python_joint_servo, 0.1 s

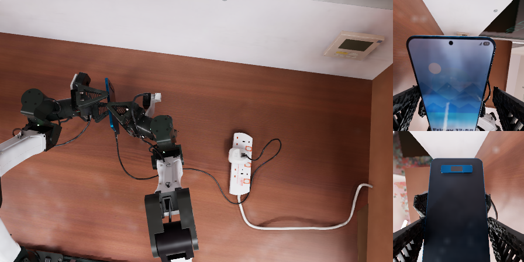R joints 18 126 70 55 -54 92, 466 44 167, 31 95 -2, -6 0 -100, 76. L joints -4 126 71 54 68 -91, 493 68 172, 32 -95 0, 4 1 100, 88. Camera 235 -231 963, 25 4 -97, 14 -99 0
right.servo_j([0.317, 2.206, 1.214, 0.958, -0.943, 1.601])
right.gripper.move(0.076)
left.servo_j([-0.069, 2.197, 1.236, 0.943, 1.189, -1.594])
left.gripper.move(0.088)

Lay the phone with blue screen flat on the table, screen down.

right.servo_j([0.316, 2.215, 1.214, 0.954, -0.970, 1.607])
right.gripper.move(0.035)
left.servo_j([-0.059, 2.195, 1.231, 0.941, 1.188, -1.587])
